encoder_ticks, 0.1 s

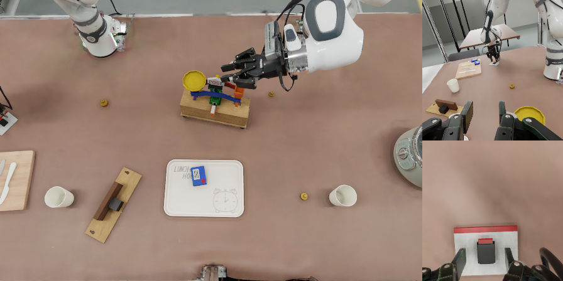R joints -22 26 -21 -125 18 149 71, 404 -910 28, 0 0 -100, -82 57 0, 51. L joints -34 -7 -2 -130 -92 131 128, 412 45 387, 0 -94 -34, -99 5 -16, 34. Camera 852 20 1050, -33 -2 -94, -1 100 -2
1797,2345,1811,621,2248,3746,2855,51,1656,1972,2025,572,1004,3536,3507,34

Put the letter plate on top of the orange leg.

1795,2353,1816,623,2253,3752,2852,51,1655,1972,2026,572,1004,3536,3507,34
